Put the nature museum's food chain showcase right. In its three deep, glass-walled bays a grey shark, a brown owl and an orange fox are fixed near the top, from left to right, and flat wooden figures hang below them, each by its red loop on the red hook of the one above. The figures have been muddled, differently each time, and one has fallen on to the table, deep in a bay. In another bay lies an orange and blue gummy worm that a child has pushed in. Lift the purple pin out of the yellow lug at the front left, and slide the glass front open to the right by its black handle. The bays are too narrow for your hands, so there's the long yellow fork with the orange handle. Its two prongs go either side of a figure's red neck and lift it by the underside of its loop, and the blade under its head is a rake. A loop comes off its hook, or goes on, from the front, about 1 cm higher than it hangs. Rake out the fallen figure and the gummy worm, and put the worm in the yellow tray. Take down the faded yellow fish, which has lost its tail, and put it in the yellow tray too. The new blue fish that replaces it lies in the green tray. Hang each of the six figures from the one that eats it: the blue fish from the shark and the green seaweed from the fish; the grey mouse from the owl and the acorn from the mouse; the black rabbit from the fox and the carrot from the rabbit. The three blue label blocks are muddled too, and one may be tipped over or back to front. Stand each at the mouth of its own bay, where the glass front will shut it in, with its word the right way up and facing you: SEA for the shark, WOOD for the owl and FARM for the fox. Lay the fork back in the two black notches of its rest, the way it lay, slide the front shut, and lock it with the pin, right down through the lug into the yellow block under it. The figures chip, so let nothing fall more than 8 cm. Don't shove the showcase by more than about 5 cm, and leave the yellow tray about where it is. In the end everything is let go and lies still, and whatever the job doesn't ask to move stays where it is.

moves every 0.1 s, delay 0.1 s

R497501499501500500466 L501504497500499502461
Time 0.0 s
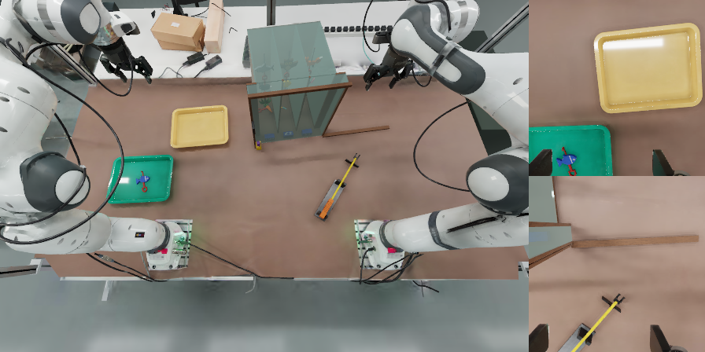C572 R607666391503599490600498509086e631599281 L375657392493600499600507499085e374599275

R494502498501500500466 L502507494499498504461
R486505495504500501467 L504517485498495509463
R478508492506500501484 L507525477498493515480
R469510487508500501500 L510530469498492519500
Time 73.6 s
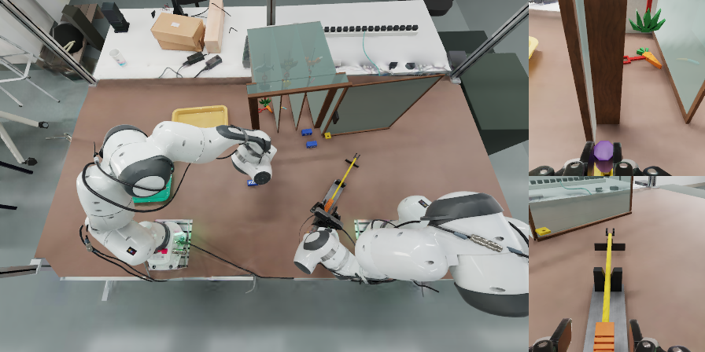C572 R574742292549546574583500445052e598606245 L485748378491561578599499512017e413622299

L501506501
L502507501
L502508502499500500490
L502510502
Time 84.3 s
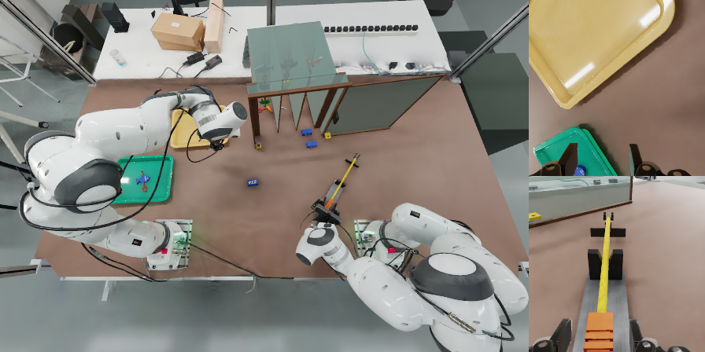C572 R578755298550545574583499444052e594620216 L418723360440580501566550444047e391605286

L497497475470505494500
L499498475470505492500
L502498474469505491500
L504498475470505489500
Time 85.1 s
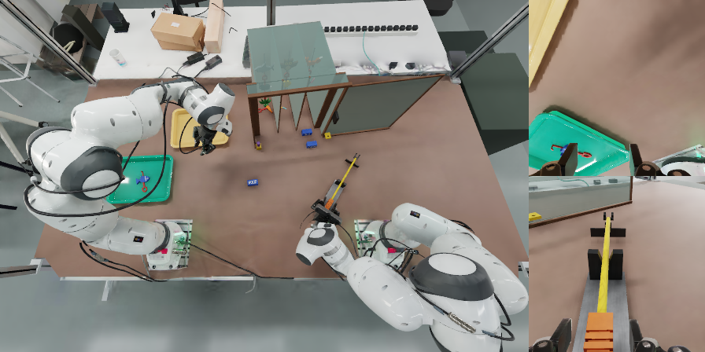C572 R578755298550545574583499444052e594620216 L414723352449580468562509422047e389607292

L513498477474505482500
L513497481480504486500
L514497482481503486500
L517496481481503485500
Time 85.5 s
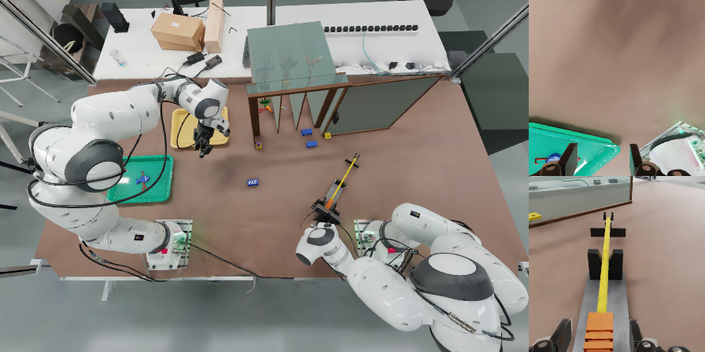C572 R578755298550545574583499444052e594620216 L414724349458579455558486420047e387609295

L517496482482503485500
L517496482482503484500
L518496482481504482500
L517495483483503484500
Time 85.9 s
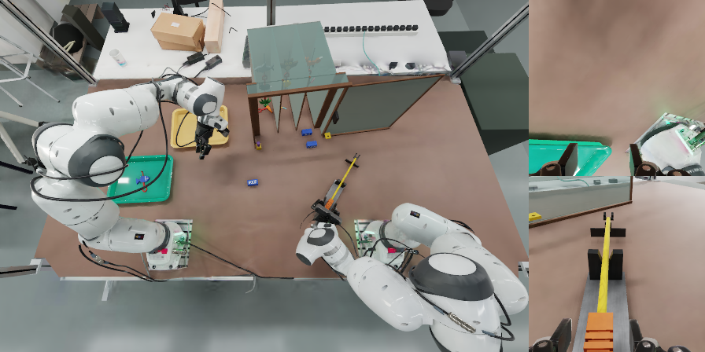C572 R578755298550545574583499444052e594620216 L415724346465576446553468421047e386610298

L516495486488502488500
L515494488491501491500
L516493489493500493500
L515492488494500494500
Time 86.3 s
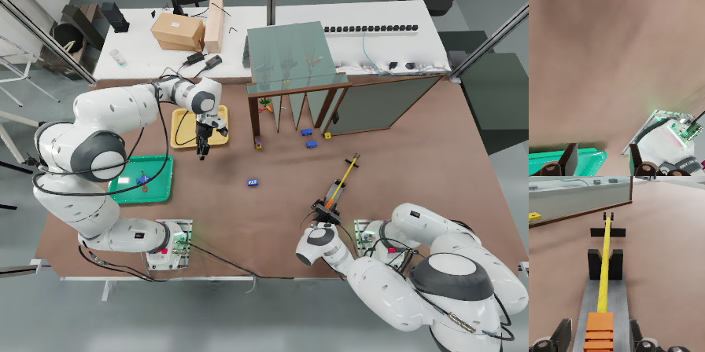C572 R578755298550545574583499444052e594620216 L415725345469574441548459423047e385612301

L514491489495500495500
L511493492496500496500
L506496495497500498500
L502498497
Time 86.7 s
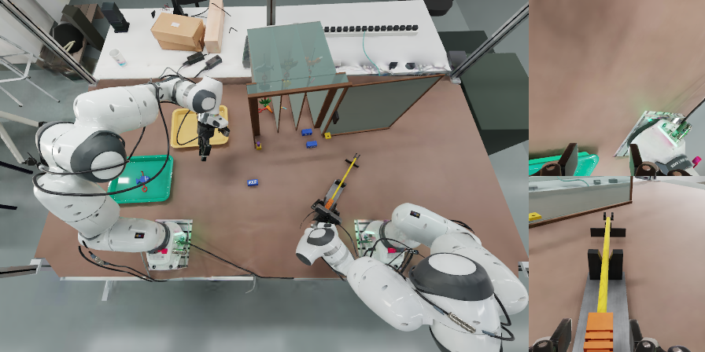C572 R578755298550545574583499444052e594620216 L419723343472573438546454425047e385612301

hold
hold
hold
hold
R500501500500500500460 L503502498496501494500
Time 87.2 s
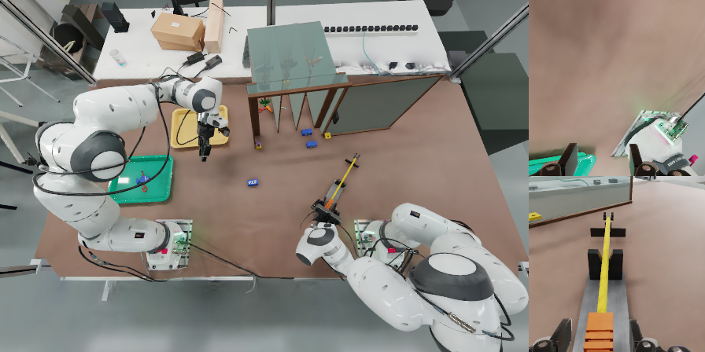C572 R578755298550545574583499444052e594620216 L419723342473572437546452425047e385612301

R500501500500500501460 L506503496491503487500
R500497500500500501460 L507504495488503482500
R500494500500500500467 L507505496487503480500
R501484500500500500478 L508505497487503479500
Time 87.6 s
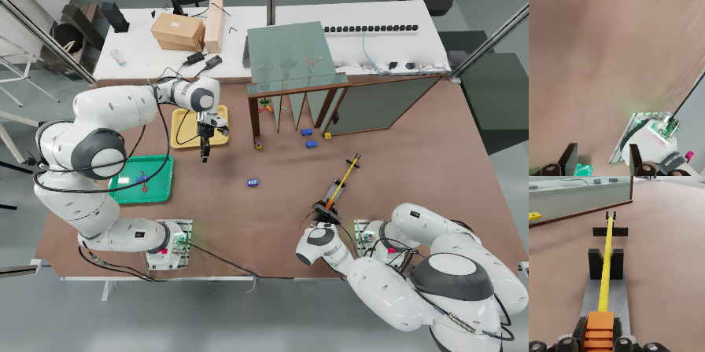C572 R578755298550546574583500444022e594620216 L421724340482569430535438430047e383613303

R501475499500500500478 L510505498487504478500
R502461499500500500478 L511505499489503478500
R503451496 L511504499490503479500
R504454495e535448565 L508503500492502484500
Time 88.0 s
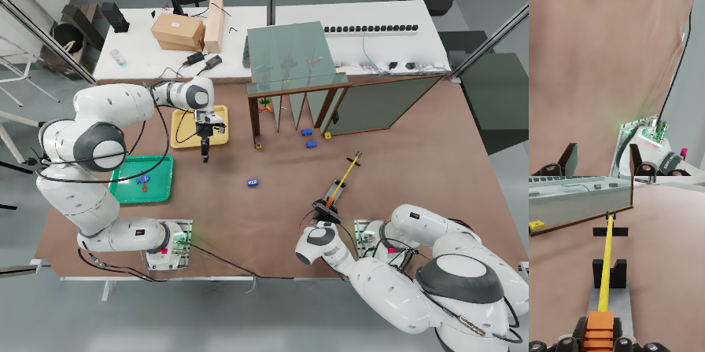C572 R577750299550544575583501444022e597618217 L423725340494564423519425437047e380616307

R509455488496497500490e540443586 L507502500493502485500
R513456482496497501490 L508502501494502485500
R514458480496497503490 L508501501495502485500
R517464471496495503490e546461608 L507501501495502485500
